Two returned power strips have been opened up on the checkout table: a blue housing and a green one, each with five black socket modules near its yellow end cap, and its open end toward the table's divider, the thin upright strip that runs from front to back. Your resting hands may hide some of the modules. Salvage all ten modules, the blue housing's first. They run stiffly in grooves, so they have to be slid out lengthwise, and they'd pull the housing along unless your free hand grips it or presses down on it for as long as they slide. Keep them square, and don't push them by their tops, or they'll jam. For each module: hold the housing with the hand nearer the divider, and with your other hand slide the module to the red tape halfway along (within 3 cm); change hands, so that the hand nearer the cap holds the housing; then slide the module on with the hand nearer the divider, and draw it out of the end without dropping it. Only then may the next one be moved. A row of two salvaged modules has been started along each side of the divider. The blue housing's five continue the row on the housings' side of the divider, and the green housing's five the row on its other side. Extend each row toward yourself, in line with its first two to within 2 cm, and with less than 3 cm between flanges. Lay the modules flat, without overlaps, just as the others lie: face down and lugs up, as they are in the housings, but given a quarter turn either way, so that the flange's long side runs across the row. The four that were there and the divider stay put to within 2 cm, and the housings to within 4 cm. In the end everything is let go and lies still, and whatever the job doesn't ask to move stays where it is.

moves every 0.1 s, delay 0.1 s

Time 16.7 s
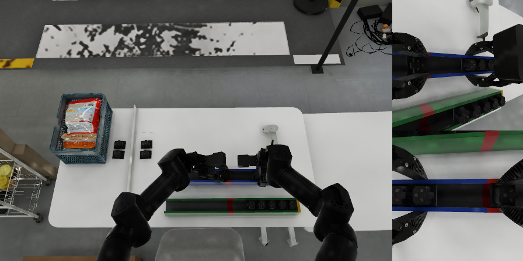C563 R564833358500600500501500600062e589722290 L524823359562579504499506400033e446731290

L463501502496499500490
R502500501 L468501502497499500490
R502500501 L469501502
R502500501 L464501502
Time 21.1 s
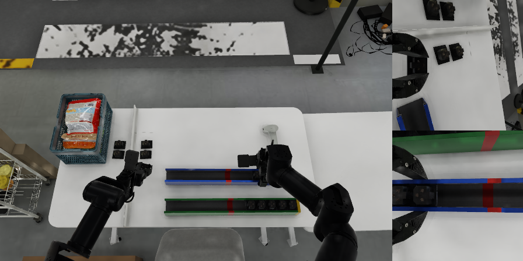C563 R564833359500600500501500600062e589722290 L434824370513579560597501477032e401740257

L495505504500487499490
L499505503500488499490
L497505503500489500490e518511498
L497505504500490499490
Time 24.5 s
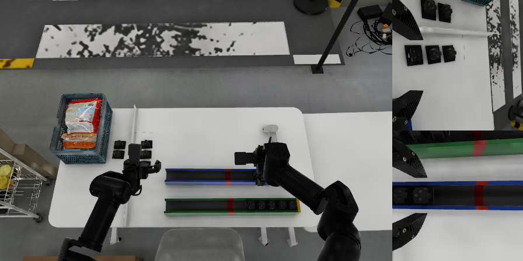C563 R560826359499600500501500600072e591720290 L438821376510579561599499484094e407743261

R503500500 L528500491500519501500
R503500500 L528500492500519501500
R502500500 L527500492500519501500
L528500492500519501500
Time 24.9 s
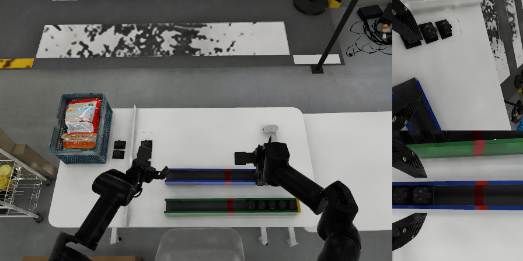C563 R560826359500600500501500600072e591720290 L451821372526579555591500458094e404739263

L527500492501519501500
L526500492501519500500
L525501491500519501500
L525501492500519501500
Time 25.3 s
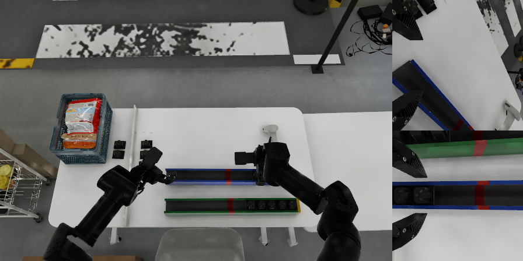C563 R560826359500600500501500600072e591720290 L463821368541578546575500434094e403736267

L527501493500519501500
L527502492500519501500
L528501492500519500500
L525506493500518500500
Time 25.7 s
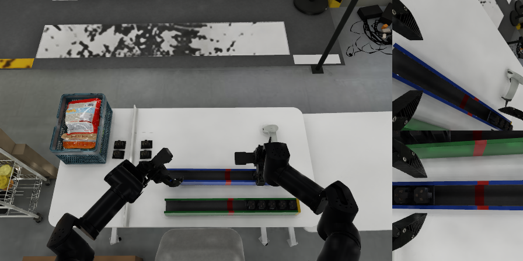C563 R560826359500600500501500600072e591720290 L474821364552579533553500415094e405734273

L523509493500518501500
L513508496500511501500
L509508498500510500500
L509510497500512500500
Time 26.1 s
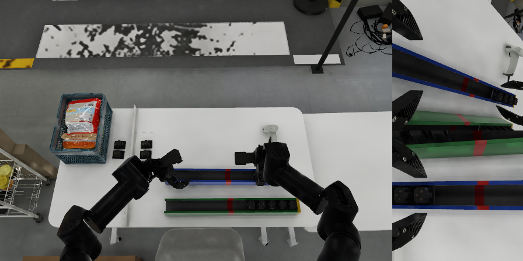C563 R560826359500600500501500600072e591720290 L483823362558579521533500406094e410733279

L510510497500511501500
L504506499500505501500
L502506500500506500500
L503506499500509500500
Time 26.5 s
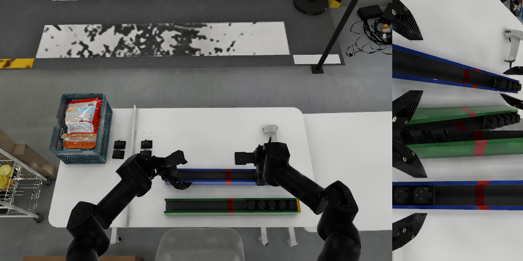C563 R560826359500600500501500600072e591720290 L487826360560579513520500402094e416732283

L503507499500509501500
L503506500500508501500
L501504501500504501500
L500504501500505500500
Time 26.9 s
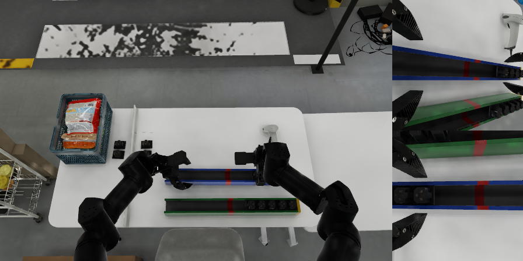C563 R560826359500600500501500600072e591720290 L489828360561579505508500400094e424731287

L502505499500508500500
L501506500500506501500
L498503501
L496502501
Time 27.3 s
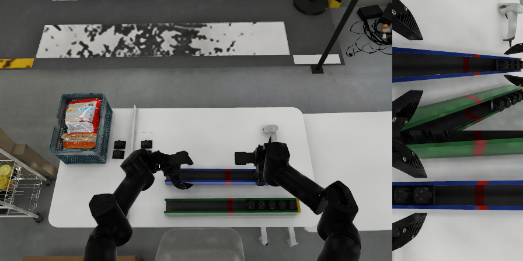C563 R560826359500600500501500600072e591720290 L490829359562579500499500400094e433730290

L497501501
hold
hold
hold
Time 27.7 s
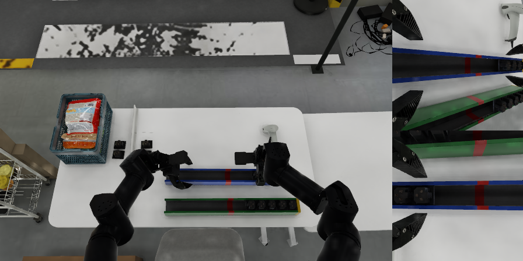C563 R560826359500600500501500600072e591720290 L489830359561579500500500400094e434730290

hold
R499500499500500500460 L499499500500500500460
R499499499500500500460 L499499500500500500460
R498499499500500500460 L498500500500500500460
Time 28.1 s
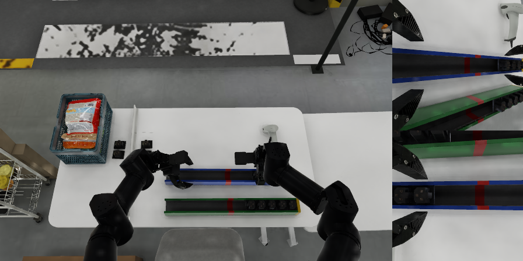C563 R560826359500600500501500600058e591720290 L489830359561579500499500400085e433730290

R499500500500500500460 L499501500500500500460
R499500500500500500464 L500500500500500500460
R499500500500500500469 L500500500500500500460
R489500500500500500469 L500500500500500500460
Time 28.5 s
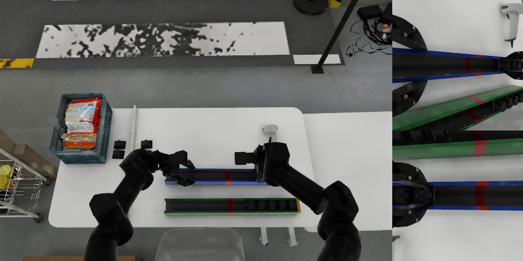C563 R560826359500600500501500600032e590720290 L489830359561579500500500400062e433730290

R479500500500500500469
R467500500
R463500499
R472500500
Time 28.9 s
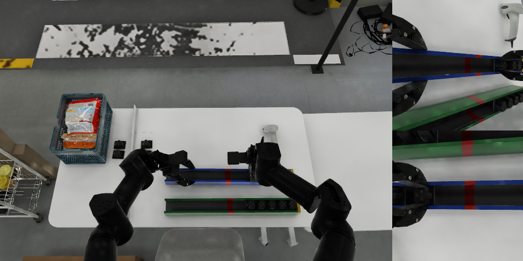C563 R551826359500600500502500600032e586722292 L489830360561579500499500400062e433730290

R474500500
R470501500
R471500499
R477500500
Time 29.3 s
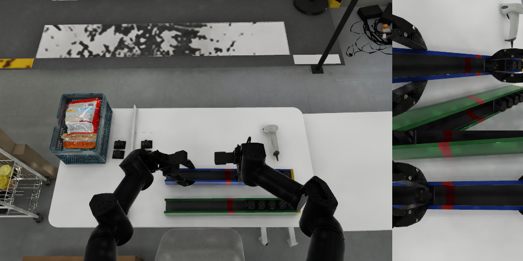C563 R539826359500600500501500600032e578723295 L489830360561579500499500400062e433730290

R481501501
R478501499
R488500499
R491500500
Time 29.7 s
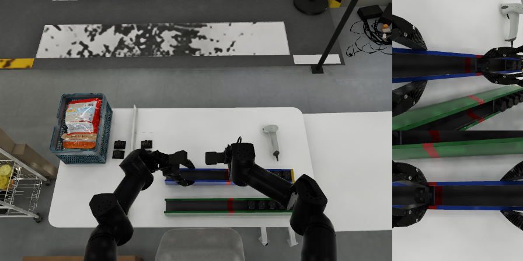C563 R531826359500600500501500600032e572724296 L489830360561579500499500400062e433730290

R491501500
R489501500
R491500500
R493500500
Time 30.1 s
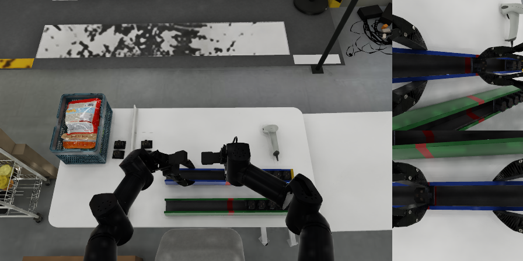C563 R527826359500600500501500600032e569725297 L489830360561579500499500400062e433730290

R493500500
R493501499
R493501499
R496501500
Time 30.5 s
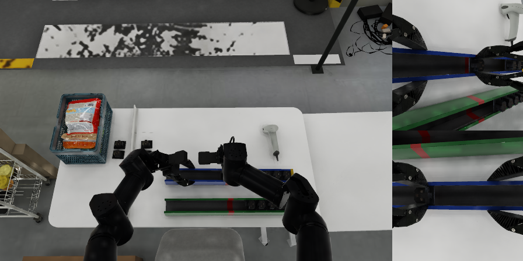C563 R525826359500600500501500600032e567725297 L489830360561579500499500400062e433730290

hold
hold
hold
R500500500500500500540 L500500500500500500514
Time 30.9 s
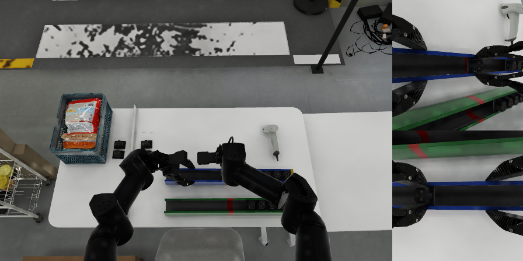C563 R524826359500600500501500600032e566725297 L489830360561579500499500400062e433730290

R500499500500500500540 L500499500500500500510
R511500500500500500540 L509494499501500500508
R523500500500500500540 L518489499
R533500499500500500529 L529486498
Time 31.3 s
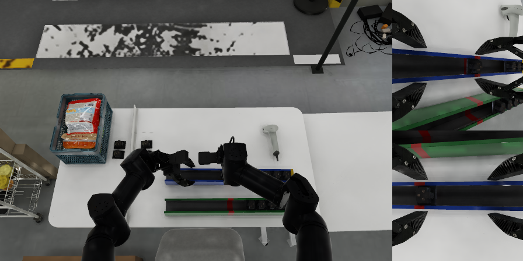C563 R527826359500600500501500600070e569725297 L491828360561579501500501400071e431730290

R534500498499500500519 L533486498502501499500
R531500498499500500509 L529488499
R531500499 L530493498502501499500
R533500498 L532496499
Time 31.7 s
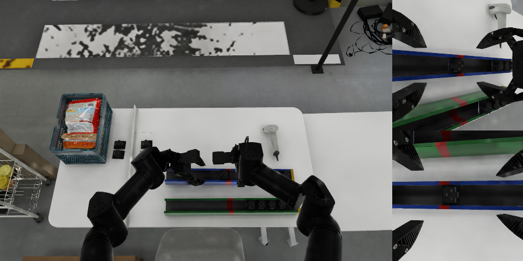C563 R541826359501600500501500600095e578723295 L502824360561579502500503400071e430730289

R525500499 L526497498501501500500
R522503499 L523499499502501500500
R522505499 L523500501
R521505499 L519500499
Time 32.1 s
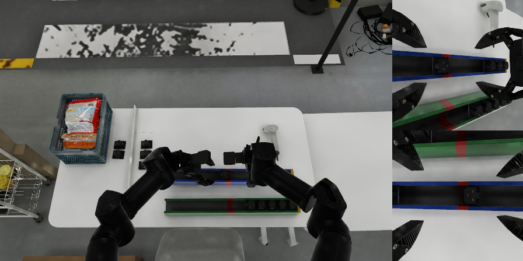C563 R551826359500600500500500600095e585722292 L513823359562579503500505400071e435730290

R516506499 L514500501501500501500
R513507499 L512501502
R516508499 L516499500
R509505499 L507500500
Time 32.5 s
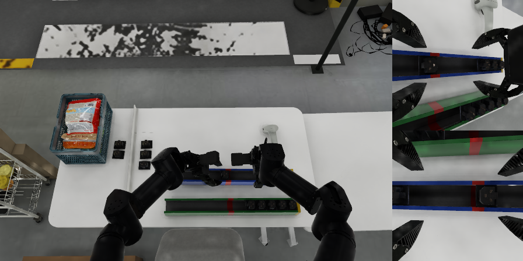C563 R558829359501600499501501600095e587722291 L520823359562579504499505400071e441730291

R506504499 L505500501501500500500
R506504500 L506500501
R508505500 L508500500
R507505500 L507500500
